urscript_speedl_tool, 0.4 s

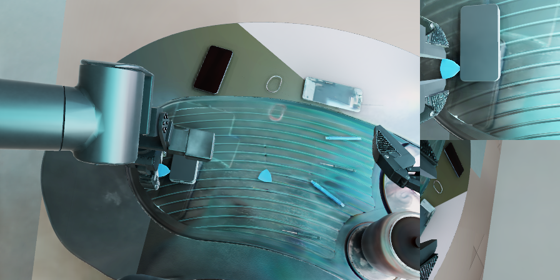R 312 477 246, -32 25 91, 94 -5 34, 82. L -116 680 214, 1 100 0, -15 0 -99, 30. Camera 706, 0 92 38, 100 0 0

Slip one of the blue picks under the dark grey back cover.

speedl(in_tool([0.000, 0.000, 0.000, 0.00, 0.00, 0.00]), a=5) # right
rq_move(0) # right
speedl(in_tool([0.028, -0.001, 0.001, 0.00, 0.00, 0.00]), a=5) # left
rq_move(174) # left
